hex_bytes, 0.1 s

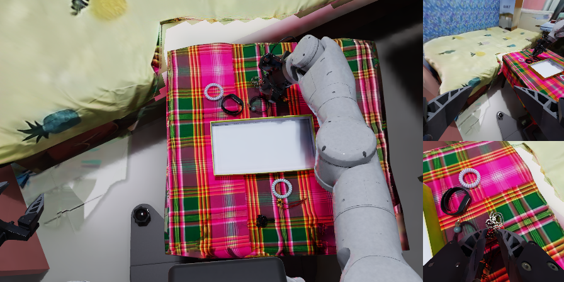R 153 1139 483, -38 91 14, 34 0 94, 22. L -401 908 140, 27 57 78, 95 -3 -31, 79. Camera 1169, 0 96 27, 100 0 0

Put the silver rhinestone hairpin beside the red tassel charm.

7F781A80B81780579DFFF800800800800800800000
